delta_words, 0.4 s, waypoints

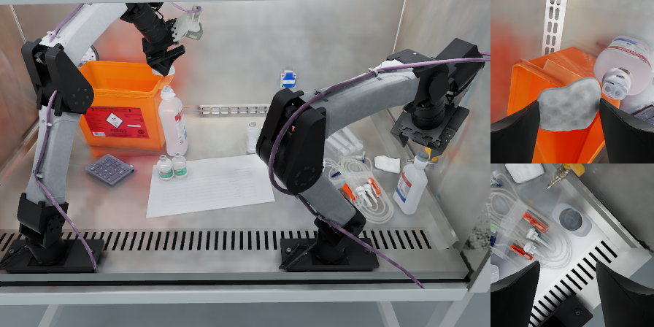R 374 461 602, 46 76 46, 71 0 -70, 58. L -224 407 913, 31 84 45, 20 40 -89, 59. Camera 681, 0 64 76, 100 1 0

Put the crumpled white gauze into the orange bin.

R right 0 tipaway 0 open 1 L left 98 down 9 away 48 tipaway 2 cw 8 tipleft 4 close 7
